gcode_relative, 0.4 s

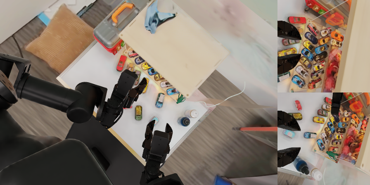R 236 -53 137, 56 34 -76, 55 -83 4, 44. L 296 141 130, 64 18 -74, 31 -95 4, 36. Camera 208 26 1097, 6 7 -100, 74 -67 -1

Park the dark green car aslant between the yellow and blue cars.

T1 G91 G1 X-8.1 Y45.6 Z-35.0 A-1.9 B3.9 C6.7 S45.0
T2 G91 G1 X-4.1 Y22.6 Z42.9 A1.4 B-5.2 C-8.7 S37.0
